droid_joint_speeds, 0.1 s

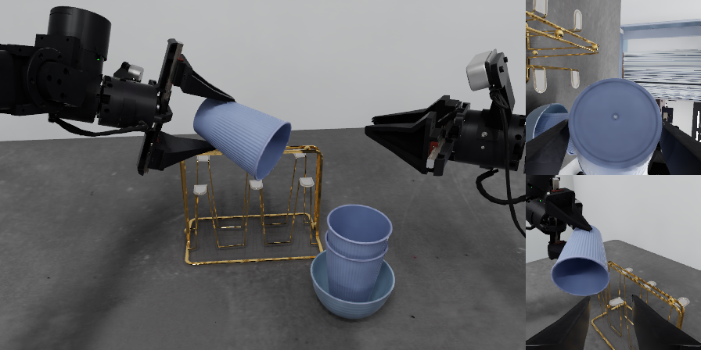R joints 9 42 32 5 -46 -2, 250 -142 278, 58 81 -8, 81 -58 -5, 30. L joints -19 80 64 -14 49 -61, 323 50 260, 29 -90 -34, 3 -35 94, 63. Camera -199 37 482, 86 -8 -50, -9 -100 0

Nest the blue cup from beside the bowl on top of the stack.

[0.19, 0.49, -0.22, 1.29, -0.01, 0.37, 0.66, -0.02, -0.05, -0.50, 1.11, 0.18, -1.08, 0.74]
